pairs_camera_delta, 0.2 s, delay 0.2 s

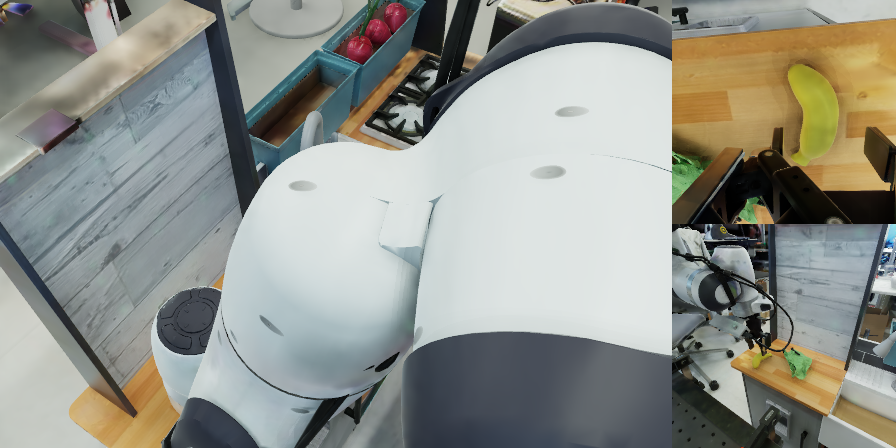R -160 270 806, -11 55 83, -60 63 -49, 58. Camera 976, 0 -63 -78

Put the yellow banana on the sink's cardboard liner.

position x=-5 y=+18 z=+25 rotation rx=+0.6 ry=-1.3 rz=+1.0 grip=-1
